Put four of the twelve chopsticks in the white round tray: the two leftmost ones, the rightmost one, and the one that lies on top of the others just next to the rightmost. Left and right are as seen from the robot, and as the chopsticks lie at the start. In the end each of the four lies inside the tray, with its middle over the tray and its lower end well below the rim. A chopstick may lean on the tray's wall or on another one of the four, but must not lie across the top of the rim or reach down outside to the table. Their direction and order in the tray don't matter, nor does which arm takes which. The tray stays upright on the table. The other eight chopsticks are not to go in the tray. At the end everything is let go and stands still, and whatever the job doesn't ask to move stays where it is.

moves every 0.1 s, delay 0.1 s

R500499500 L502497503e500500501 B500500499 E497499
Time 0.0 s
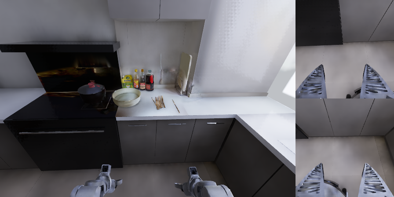C529 R562715349499587549600500503118e553609232 L443711351496585552600503503119e437608231 E500530

L509492512502501499500e499500505
L519484525505503498500e497500511
L527475538507504497500e495500517
L534466548509505496500e494500524
L542457555510506495500e493499529
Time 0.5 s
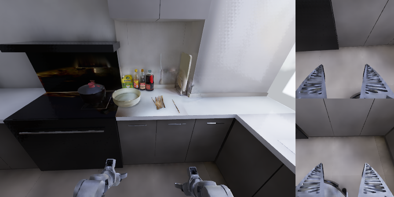C529 R562715349499587549600500503118e553609232 L454703364503581559600498498119e436608238 E500530

L548450559511507495500e491497534
L553443561512508494500e490495538
L557437559512509494500e489493541
L560432554512510495500e489489544
L561430549512510495500e488486546
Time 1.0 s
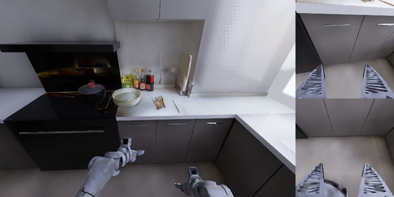C529 R562715349499587549600500503118e553609232 L485675391522568570597488480119e431605256 E500530

L560430542511510495500e487482548
L557433534510510496500e486477549
L551438527508510497500e486473548
L543444521506509498500e486469547
L535451515504508500500e486465546
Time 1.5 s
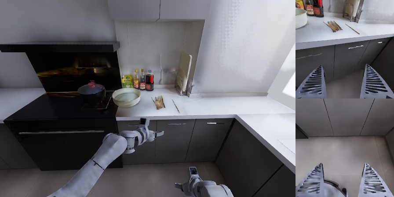C529 R562715349499587549600500503118e553609232 L517646403542556572590483460119e425594279 E500530

L525460511503507502500e485461543
L513469510501505503500e485458540
L500477510499503504500e484455536
L486483511498501505500e484452531
L473488512497498506500e483451527
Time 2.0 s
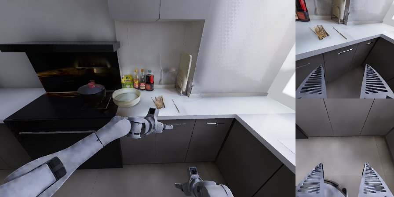C529 R562715349499587549600500503118e553609232 L526636403547560565586485452119e418574297 E500530

L460492514495495507500e484450522
L448494516494492508500e484449518
L438494516494490508500e484449513
L429492516494487508500e483451508
L422491515493485508500e484452504
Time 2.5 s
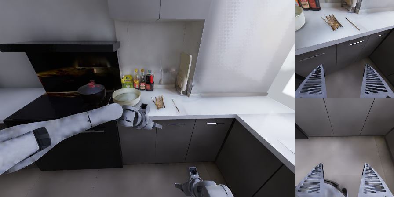C529 R562715349499587549600500503118e553609232 L505639404532574559592490463119e411553306 E500530

L420489512493484507500e484455500
L418486509493482506500e484457496
L418485504493481505500e484460493
L420483500494481504500e484463490
L424482496494481503500e484466488
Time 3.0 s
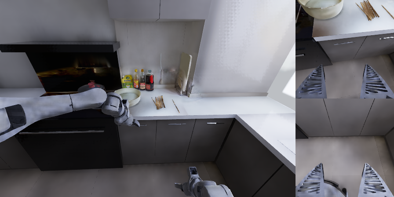C529 R562715349499587549600500503118e553609232 L462639402504587550600497496119e403532304 E500530

L432481492494482501500e486470487
L439482489494483500500e487474486
L445483487495483500500e489477487
L452485486495485500500e490481488
L462486487496487499500e492484488
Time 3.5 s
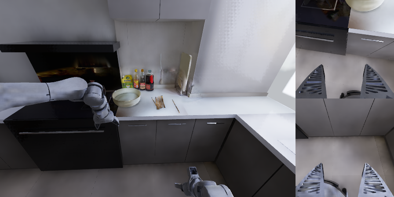C529 R562715349499587549600500503118e553609232 L433633393491592537597499526119e397520299 E500530

L469489487496489499500e493487490
L476490490497491499500e495490492
L482492493498493500500e496493493
L489495496499496500500e497496495
L496498499e498498497
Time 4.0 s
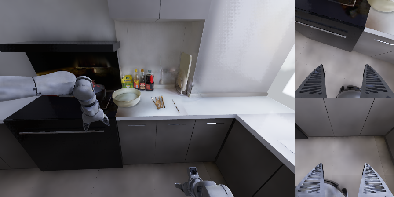C529 R562715349499587549600500503118e553609232 L423630388487594531592500538119e395516296 E500530

L498499499
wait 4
B505500495
B510500491
B515501487
B519501485
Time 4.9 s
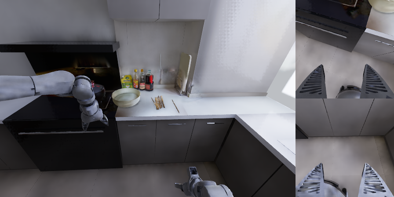C530 R566714351499587549600500502118e556607235 L426629391487594531592500538119e398514299 E500530

B520501484
B521501484
B521501484
B521502485
B521502485
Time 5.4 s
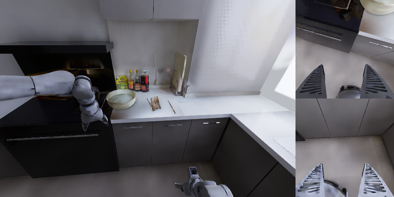C529 R562715351499587549600500503118e554608235 L423630391487594530592500539119e395515298 E500530

B521502485
B521502484
B521502484
B521502484
B521502485
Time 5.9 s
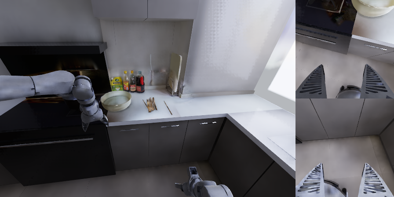C529 R562714355500587549600500501118e551607239 L423629397488594531593500537119e393514304 E500530

B521502485
B522501485
B522501484
B522501484
B521501484
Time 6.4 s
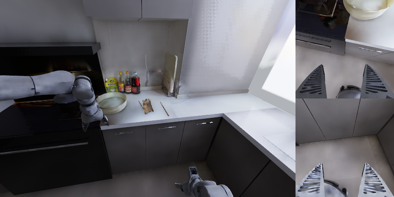C530 R564719349499587549600500502118e554612232 L425634390488594531593500538119e397519297 E500530

B521500485
B521500485
B521500485
B522500484
B522500484
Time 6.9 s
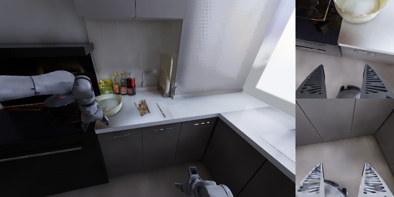C529 R560711348499587549600500502118e550605232 L421626388487594530593500538119e392511296 E500530

B522500484
B521500485
B521500485
B521500485
B521500484
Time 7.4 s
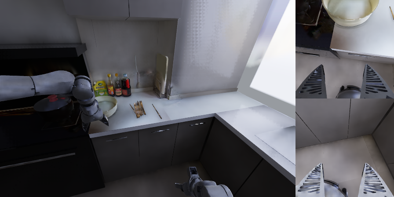C530 R570716350499587549600500503118e561610234 L430632390487594530592500539119e402517297 E500530

B522500484
B522500484
B522500484
B522500485
B521500485
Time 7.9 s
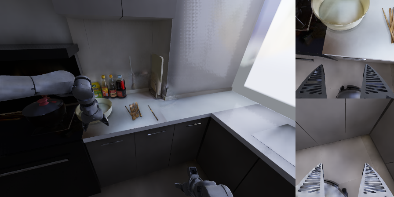C530 R564716351499587549600500502118e554610235 L424631391487594530592500538119e396517298 E500530

B521500485
B521500484
B521500484
B522500484
B522500484
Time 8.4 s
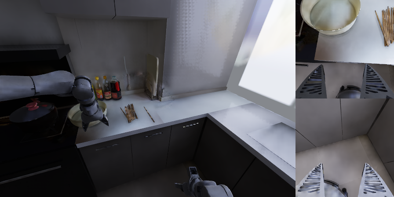C529 R561717350499587549600500501118e551610234 L422632391488594531593500537119e393517299 E500530

B522501485
B522501485
B521501485
B521500485
B521500484
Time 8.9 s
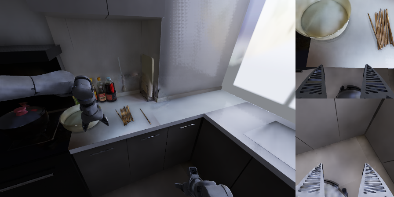C530 R563718348499587549600500502118e553611232 L424633389488594531593500538119e395518296 E500530

B521500484
B522500484
B522500485
B522500485
B522500485
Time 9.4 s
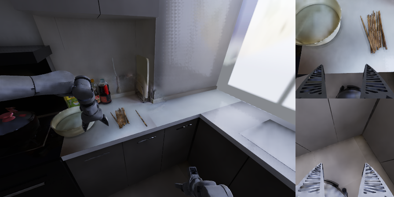C530 R564714352499587549600500502118e553608236 L425629393488594531593500538119e396514300 E500530

B522500485
B522500484
B521501484
B521501484
B521501484
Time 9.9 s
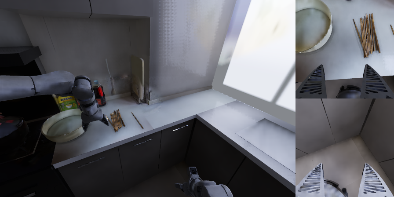C530 R563719349499587549600500501118e552612233 L424634391488594531593500537119e395519298 E500530

B521500485
B522500485
B522500485
B522500485
B522500484
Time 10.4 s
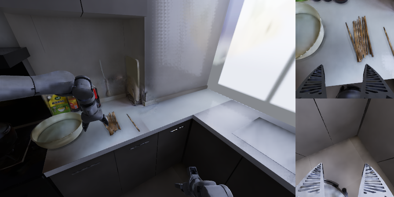C530 R563714351500587549600500501118e552607235 L424629393488594531593500537119e395514301 E500530

B522500484
B522501484
B522501485
B522501485
B522500485
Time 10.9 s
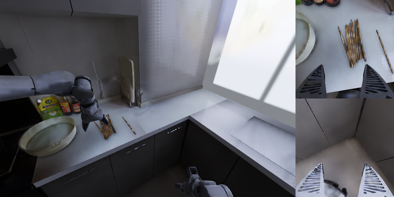C530 R565720353499587549600500502118e555614237 L426636393487594530592500538119e398521301 E500530

B521500484
B516500489
B511500493
B507500497
hold
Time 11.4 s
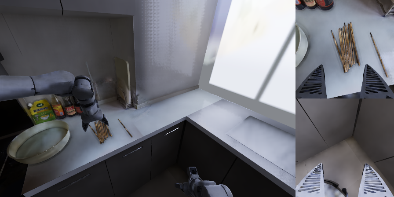C529 R564711352499587549600500503118e555605235 L424626391487594530592500539119e397511298 E500530

hold
hold
hold
L498502502501499500460
L496504504501498500460
L490509509502495501460
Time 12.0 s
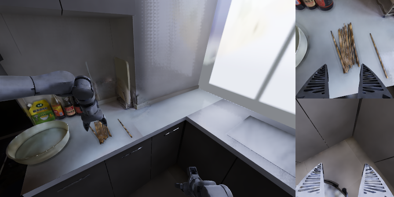C529 R564711352499587549600500503118e555605235 L424627391487594531592500540074e398512299 E500530

L485513514502493501460e512495512
L481519519502491502460e517496517
L480511530505490502480
L479519527505489502495
L477526522503489502500
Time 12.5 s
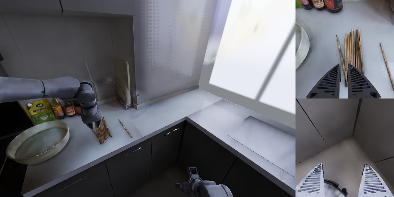C529 R564711352499587549600500503118e555605235 L414635401479592533584500554020e404513305 E500530

L478524521503490502500e525509520
L480522520503490501500e526509520
L485510522504492502500
L488512516502494501500
L492511508501496500500
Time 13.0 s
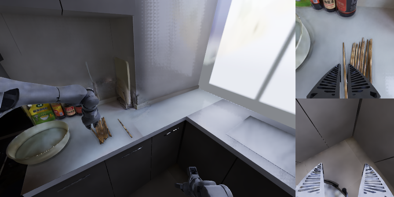C529 R564711352499587549600500503118e555605235 L404645410472590533575500567020e413518313 E500530

L496507505501497500500
L499503503
L500501502
hold
hold
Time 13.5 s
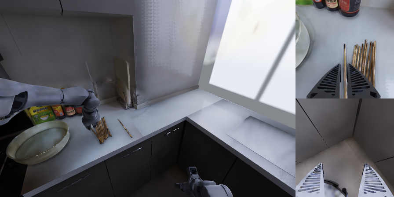C529 R564711352499587549600500503118e555605235 L403647411471590533573499568020e415521315 E500530

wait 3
L502503498
L503507496499500500500
L504511494498501499500
L504512494
L503511495
L502509498
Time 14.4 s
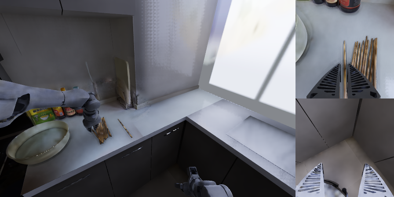C529 R564711352499587549600500503118e555605235 L405651410472591531573499568020e416523315 E500530

L501507499499500500494
L499505499499500500494
L501503499500501500493
L501502499
L501502499
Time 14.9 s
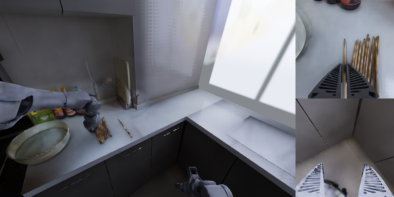C529 R564711352499587549600500503118e555605235 L405653409472591531573499568009e417524316 E500530

L499500499
L499500498
L498500498
L498500499499500501491
L498500499499500501491e502500501
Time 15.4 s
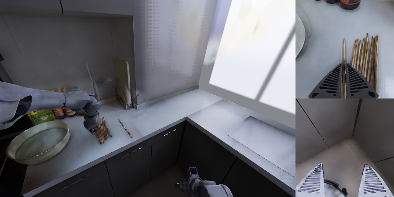C529 R564711352499587549600500503118e555605235 L405653410472591531573499568005e416524315 E500530

L499501498
L499501498
L500501498
hold
hold
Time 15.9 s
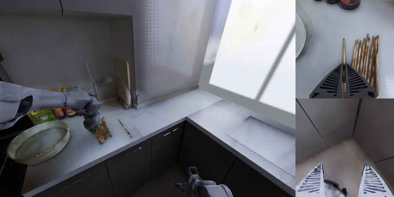C529 R564711352499587549600500503118e555605235 L405653409472591531573500568005e416523315 E500530

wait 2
L498495499
L496490498
L491476498
L487465497
L478454495
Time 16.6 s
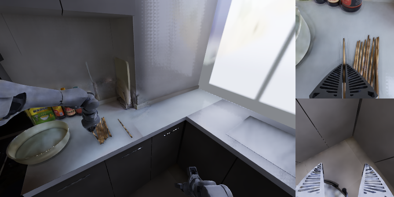C529 R564711352499587549600500503118e555605235 L402646407472591530573500568005e412519312 E500530

L471449493
L461453490
L455459487
L449471483501502500496e476480472
L447480482501503500496e479484473
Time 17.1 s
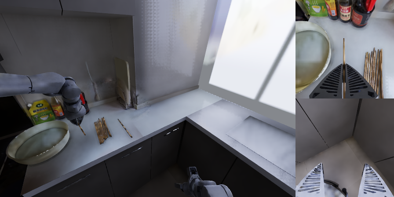C529 R564711352499587549600500503118e555605235 L383628399472591530574501567005e400509300 E500530

L447484485502503499496
L445491483
L444498479501502500496
L445499480501503500496
L447501480
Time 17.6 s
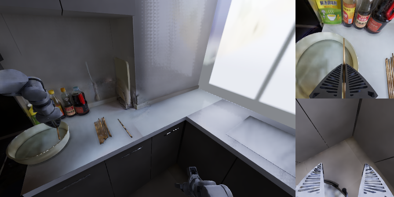C529 R564711352499587549600500503118e555605235 L356625389474591533578500562005e392507290 E500530

L448503480
L457504483
L465505485
L477504490
L485503494
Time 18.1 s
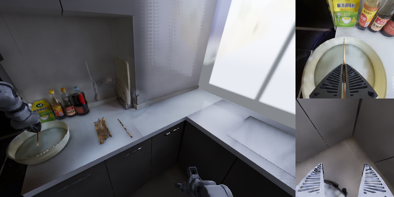C529 R564711352499587549600500503118e555605235 L337626382474591533578499563005e390508288 E500530

L493501498e504498505
L497500499e503497504
L500493508
L500496505
L500498502
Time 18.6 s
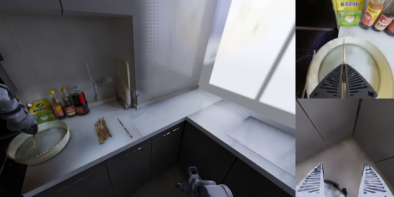C529 R564711352499587549600500503118e555605235 L335627381474591532578500562005e391508290 E500530

L500498502
hold
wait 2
L500504501
L500508500
L499519499
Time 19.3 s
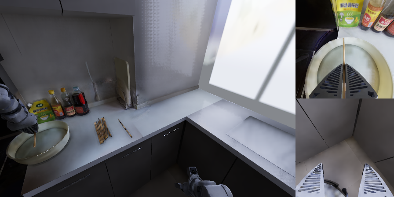C529 R564711352499587549600500503118e555605235 L335628381474591533578499562005e391509290 E500530

L499527498
L499529497
L499527497
L499522497
L499517498
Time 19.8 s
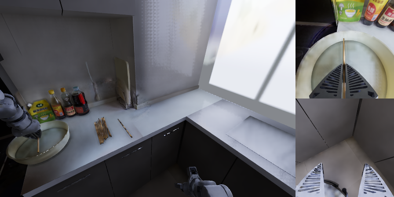C529 R564711352499587549600500503118e555605235 L335640381474591533578499562005e393514294 E500530

L499512499499500500516
L499510499500500500516
L501506499500500500513
L501502500
hold
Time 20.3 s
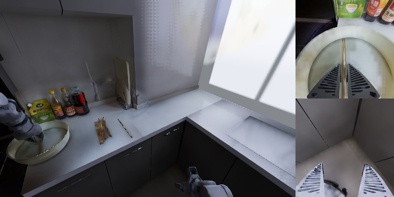C529 R564711352499587549600500503118e555605235 L335644381474591533578499563019e394517295 E500530

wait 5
L502496500
L503491500
L510479503
L515470505
L527464510
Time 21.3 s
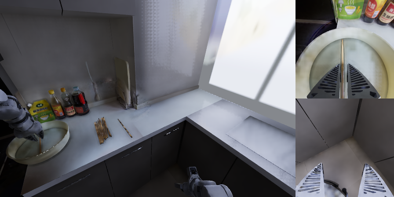C529 R564711352499587549600500503118e555605235 L338637381474591532578500563019e393513293 E500530

L538462513
L546470516500503499500
L548479517499504498500
L550489516498505498500
L552496515498506499500
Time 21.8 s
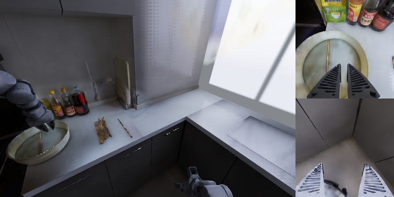C529 R564711352499587549600500503118e555605235 L360625387477592531580500560019e392505290 E500530

L552499515498506499500
L553501515498506498500
L552505515497505499500
L551509514497505499500
L550517514499504500500
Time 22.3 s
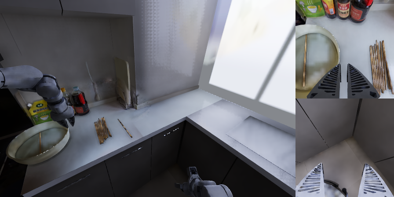C529 R564711352499587549600500503118e555605235 L386626395483594529585499552019e399504298 E500530

L549524513
L546531510
L540535509
L532532507
L526527506
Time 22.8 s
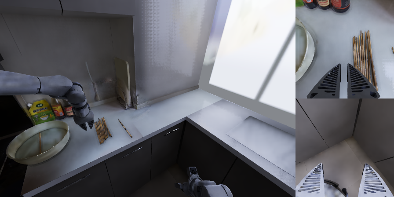C529 R564711352499587549600500503118e555605235 L407640401483594529586500551019e408509308 E500530

L518523504
L513521503
L507516502
L503513501
L500507501
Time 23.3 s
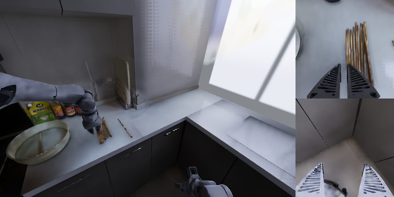C529 R564711352499587549600500503118e555605235 L413649402483594529586500551019e413515313 E500530

L500502501
L500499502
L500499502
L500499502
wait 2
L499501502
L499504503
L499505501
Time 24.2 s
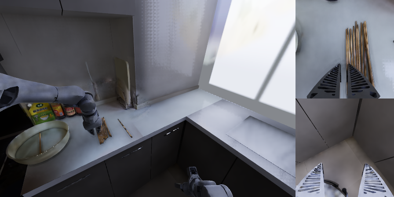C529 R564711352499587549600500503118e555605235 L412650403483594529586500551019e414516313 E500530

L500505499
L500504499
L499503500
L499502499
L498502498
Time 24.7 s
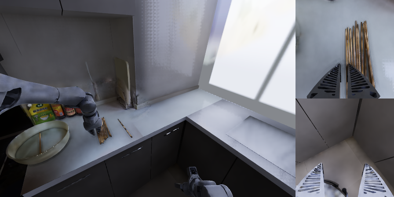C529 R564711352499587549600500503118e555605235 L413651403483594530586499551019e414517314 E500530

L496502496
L493502494
L492502493
L491501494
L492501495e492503495
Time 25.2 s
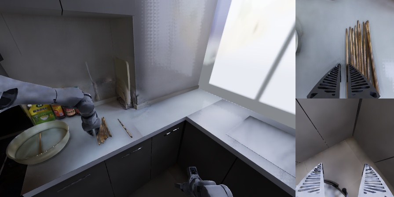C529 R564711352499587549600500503118e555605235 L410652402483594530586499551019e413517313 E500530

L495500495e493503496
L498499494
L501495497
L505495501
L509498504
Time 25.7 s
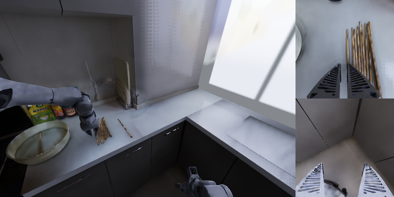C529 R564711352499587549600500503118e555605235 L410650402483594530586500551019e411516312 E500530

L507500502
L503501498
L500501498
L501501498
L501501498
L501501497
L501501498
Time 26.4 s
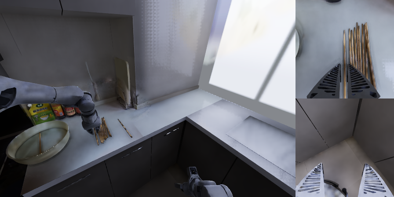C529 R564711352499587549600500503118e555605235 L411650403483594530586500551019e412516312 E500530

hold
hold
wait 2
L500502500
L500505499
L500506499
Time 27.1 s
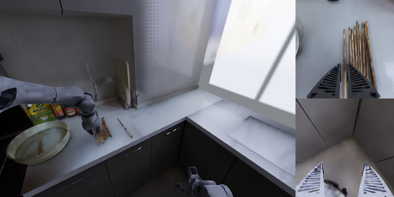C529 R564711352499587549600500503118e555605235 L411651402483594529586500551019e412517313 E500530

L500506501
L499505502500500499495
L499504502500500500495
L500502501500500500493
hold
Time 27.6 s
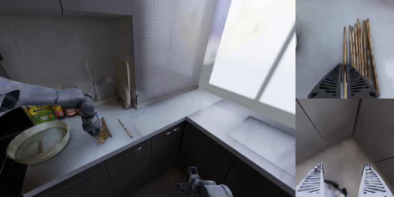C529 R564711352499587549600500503118e555605235 L411653402483594529586500551012e413518313 E500530

hold
hold
hold
hold
L500500500500500500490
L500500500500500500490
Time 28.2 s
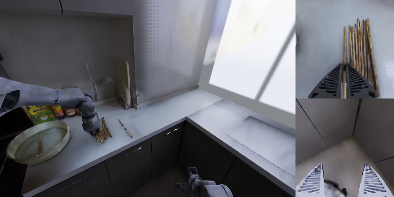C529 R564711352499587549600500503118e555605235 L411653402483594529586500551005e413518313 E500530

hold
hold
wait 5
L498496499
L495491498
L489478496
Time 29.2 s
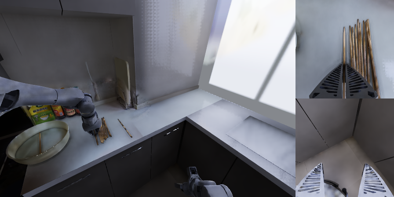C529 R564711352499587549600500503118e555605235 L411652402484594529586499551005e411516312 E500530

L484468494
L475458492
L468453490
L460456488
L456461485
